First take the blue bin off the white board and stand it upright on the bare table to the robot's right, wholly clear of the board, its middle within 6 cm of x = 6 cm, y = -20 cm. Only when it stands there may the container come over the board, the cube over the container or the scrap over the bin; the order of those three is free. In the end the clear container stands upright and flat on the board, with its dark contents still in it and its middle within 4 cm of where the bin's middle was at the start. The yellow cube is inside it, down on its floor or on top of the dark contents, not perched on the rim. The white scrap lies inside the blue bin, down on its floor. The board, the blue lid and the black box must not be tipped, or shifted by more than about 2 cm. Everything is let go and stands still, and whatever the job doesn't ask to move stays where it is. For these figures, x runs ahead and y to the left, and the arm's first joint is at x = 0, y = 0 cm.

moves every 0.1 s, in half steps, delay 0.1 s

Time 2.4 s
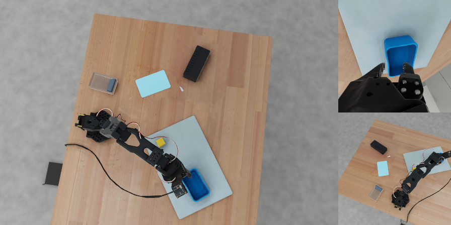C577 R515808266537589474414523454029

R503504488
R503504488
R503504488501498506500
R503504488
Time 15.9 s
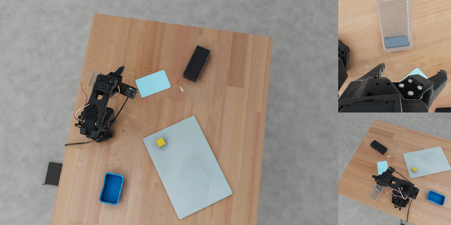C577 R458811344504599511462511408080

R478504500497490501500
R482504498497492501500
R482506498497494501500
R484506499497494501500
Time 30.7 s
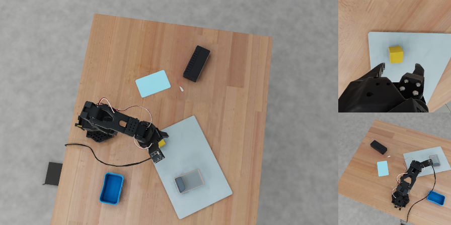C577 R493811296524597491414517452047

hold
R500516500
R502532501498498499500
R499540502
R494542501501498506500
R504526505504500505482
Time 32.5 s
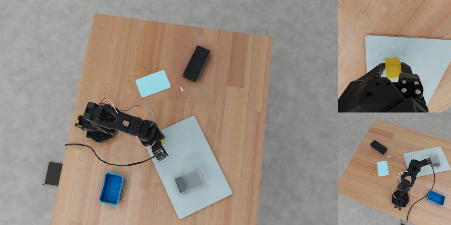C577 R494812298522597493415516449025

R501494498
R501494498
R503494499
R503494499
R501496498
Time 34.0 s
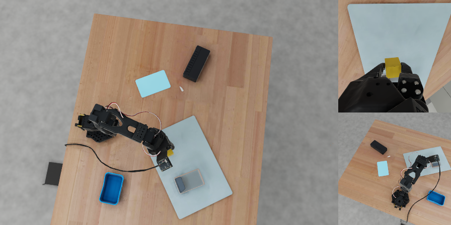C577 R503807288531594486412523459025

R538504444498508499490
R536506447497508501490
R530508452498506499490
R527508456498504499490
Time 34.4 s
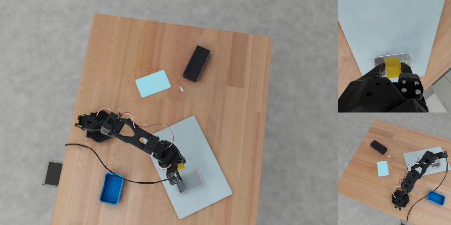C577 R512806277533592481410525464025

R524512461499504502490
R522514464499504502490
R517528468
R513536473499502502490
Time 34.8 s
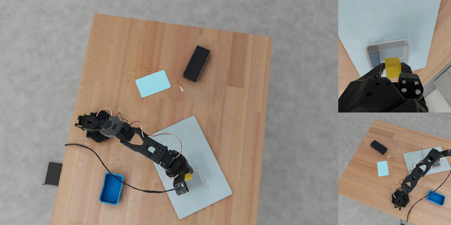C577 R517807269534592479409526467025

R507532483
R501526491
R499528497
R496530499
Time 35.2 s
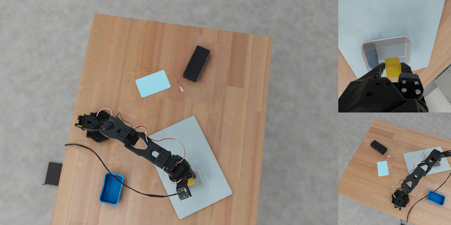C577 R519810266534591478409526468025

R493528500
R496524499
R497524498
R496526499
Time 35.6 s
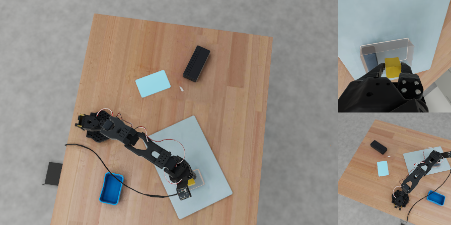C577 R519813266535591477409527468025

R493526500
R493522500
R493516500
R494514501
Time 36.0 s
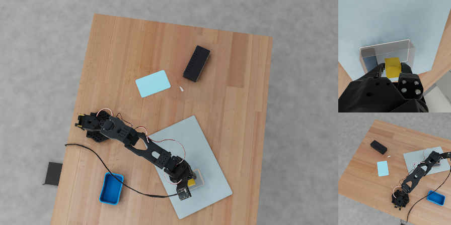C577 R519815266535591477409527468025

R494514501
R496512499
R494510498
R496510499
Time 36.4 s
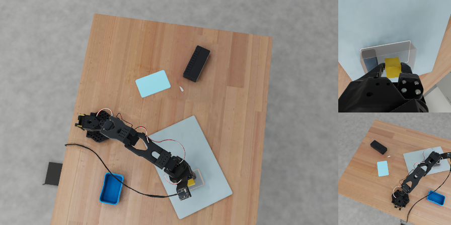C577 R519816266535591477409527468025

R497506501
R499504502
R499504502
hold
R498500499500500500514
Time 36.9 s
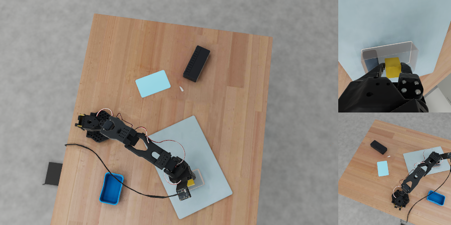C577 R519816266534591477409526467025

R496498499500502500506
R496498499
R498496499
R501494498
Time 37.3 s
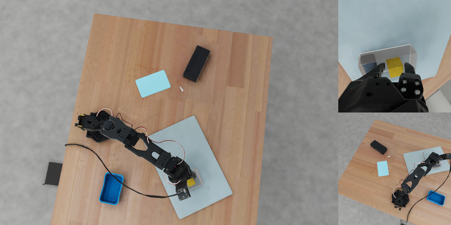C577 R518818266532592479409525468031

R501492496
R501492496
R501494498
R501494498
R501494498
hold
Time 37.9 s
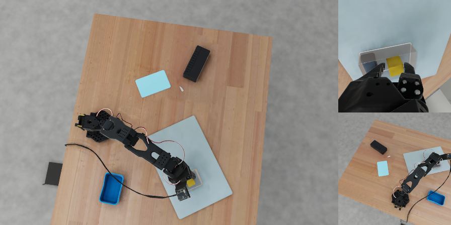C577 R518818266533592478409525468030

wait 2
R500474500
R500450500
R500446522502496501500
R501452542503494499500
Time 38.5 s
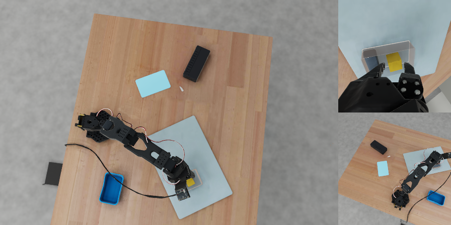C577 R517813266531593480408523469030

R495474557504494501500
R492494569508492503500
R488502572507490504500
R488500572508490503500
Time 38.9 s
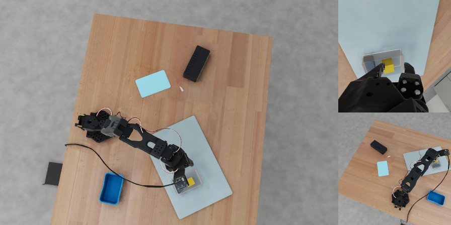C577 R516807275531593483409524466030

R487502573507490504495
R487502573507488504495
R485504572507488504495
R485506572508488506500
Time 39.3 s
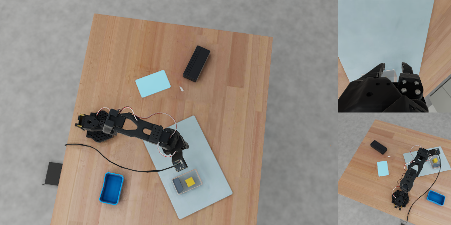C577 R513807291529595490411523460026

R485508572507488507500
R484508574507488507500
R484510574506488509500
R485510572505486511500
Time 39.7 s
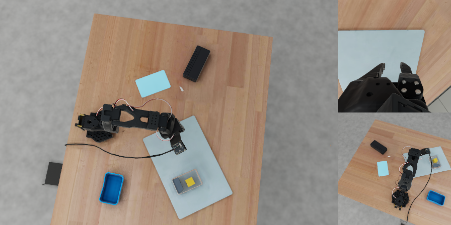C577 R510808306526597497414522455024

R488514572505486511500
R485516572504486512500
R490512544502492508500
R493514536501492510500
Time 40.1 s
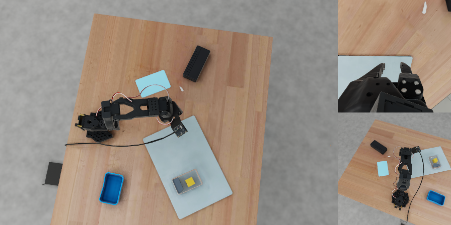C577 R509809319523597502417521448024

R493516543501492510500
R490518547501490510500
R497510527499496504500
R495510521498496506500
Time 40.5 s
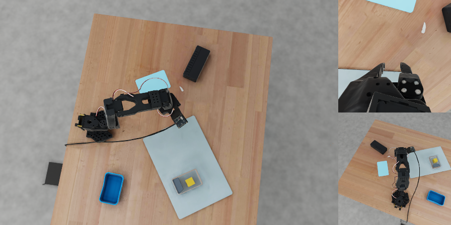C577 R507812326517599504418516444024

R498508525498496506500
R498510525499496504500
R497508519499496504500
R498508518
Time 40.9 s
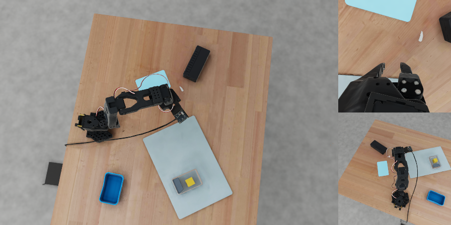C577 R506813330514599504419514442024

R498508518
R498508518499496504500
R498508518499496504500
R497506512
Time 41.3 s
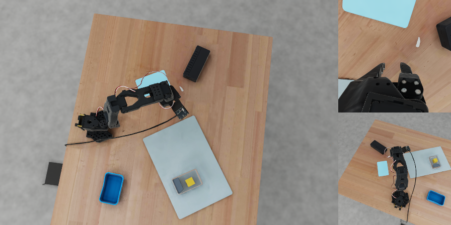C577 R506814333513599504420513441024

R497504505
R499504502
R499504504
R498504503
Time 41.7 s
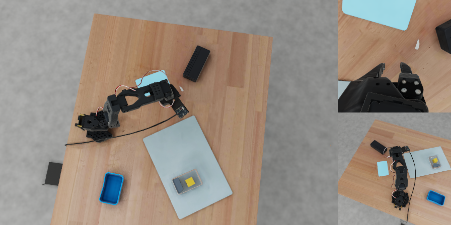C577 R506814334513599504421513441024

R499504502
R499504502
hold
hold
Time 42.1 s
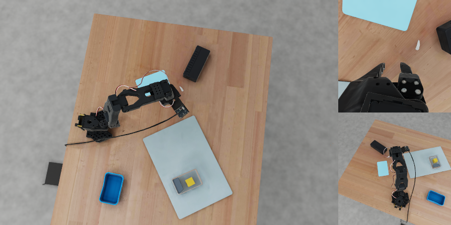C577 R506814334512599504420512441024

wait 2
R512502515500496500500
R522504529499492502500
R523508534498490503500
R523508534499492502500
